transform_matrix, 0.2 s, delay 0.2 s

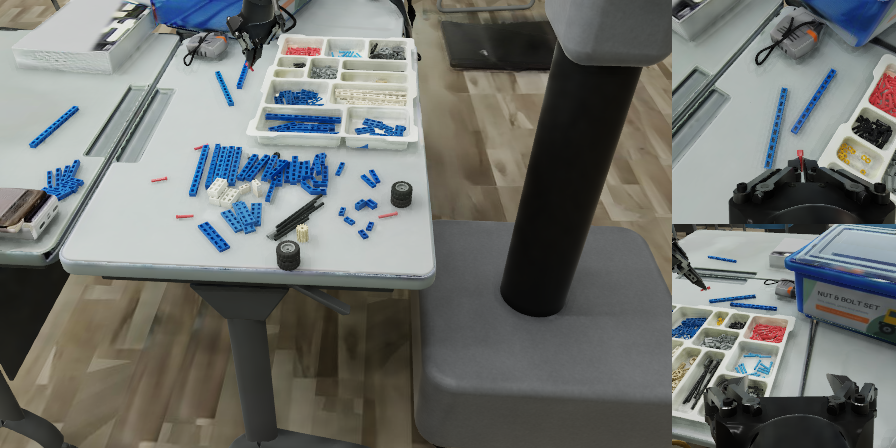R 290 -334 122, 78 19 -60, 23 -97 -1, 88. L 543 -80 70, 24 -38 -89, -83 -56 2, 3. Camera 326 934 568, 5 -77 -64, -100 -7 0
right matrix: 0.585 0.235 0.777 0.290 0.132 -0.972 0.195 -0.334 0.801 -0.012 -0.599 0.122; gripper: 0.088
left matrix: 0.506 -0.829 0.237 0.543 -0.737 -0.558 -0.381 -0.080 0.448 0.018 -0.894 0.070; gripper: 0.003

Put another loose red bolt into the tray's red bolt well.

left matrix: 0.414 -0.885 0.213 0.513 -0.768 -0.465 -0.440 -0.138 0.488 0.019 -0.872 0.066; gripper: 0.000
